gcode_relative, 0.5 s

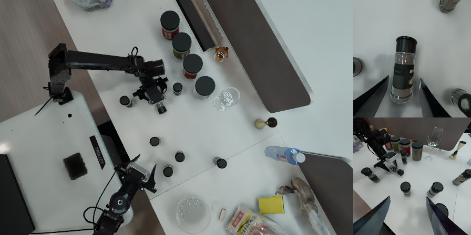R 267 -128 194, 70 49 -51, 57 -82 0, 60. L 400 119 21, -1 -50 -87, -100 -3 2, 59. Camera 417 -87 948, 4 8 -100, 91 -42 0

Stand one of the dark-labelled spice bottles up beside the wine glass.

T1 G91 G1 X24.2 Y29.8 Z2.3 A3.9 B6.7 C-2.7 S59.8
T2 G91 G1 X-1.9 Y17.5 Z40.6 A1.1 B0.8 C4.4 S59.7
